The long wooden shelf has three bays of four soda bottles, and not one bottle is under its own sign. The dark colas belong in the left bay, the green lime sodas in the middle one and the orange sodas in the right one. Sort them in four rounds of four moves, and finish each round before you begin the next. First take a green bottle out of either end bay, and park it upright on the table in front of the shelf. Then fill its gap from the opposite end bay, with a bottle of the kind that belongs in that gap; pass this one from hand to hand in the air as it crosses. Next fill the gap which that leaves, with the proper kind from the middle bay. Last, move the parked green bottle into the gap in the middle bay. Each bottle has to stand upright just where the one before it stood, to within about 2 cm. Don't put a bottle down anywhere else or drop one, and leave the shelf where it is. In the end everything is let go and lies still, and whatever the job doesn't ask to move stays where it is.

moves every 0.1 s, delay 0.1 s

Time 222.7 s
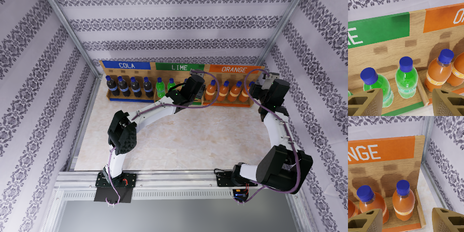C559 R601649385520540589598499479047 L522651391533543584593500464047

L501500502
L501500502
L501500502
L502501502
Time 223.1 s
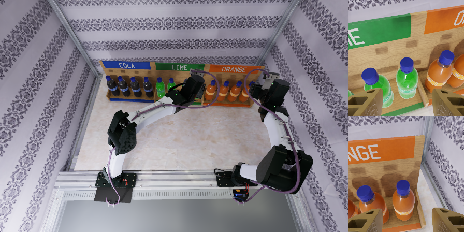C559 R601649385520540589598499479047 L521650392532543585593500464047

L501502502
L501504501
L501506501
L501506501
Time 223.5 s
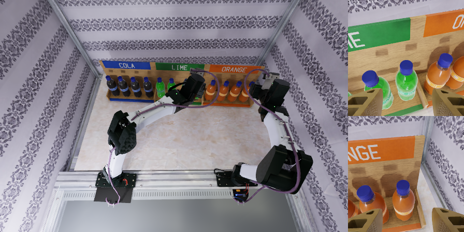C559 R601649385520540589598499479047 L522649392533542585593499464047

L500506501
L500506501
L500506501
L501506501
L501505501
L501505501
L501505501
L501504500
L500502500
hold
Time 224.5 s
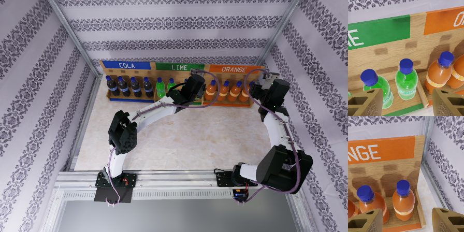C559 R601649385520540589598499479047 L522651392532542585593500464047

hold
hold
hold
hold
